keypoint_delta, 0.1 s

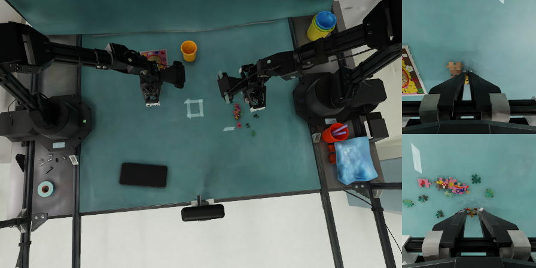R 158 822 317, -6 100 1, -23 -2 97, 17. L -176 847 345, 0 100 0, 8 0 -100, 3. Camera 861, -1 98 21, 100 1 0

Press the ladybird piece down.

R476501497508501506494501492 L499492501506500506506499497
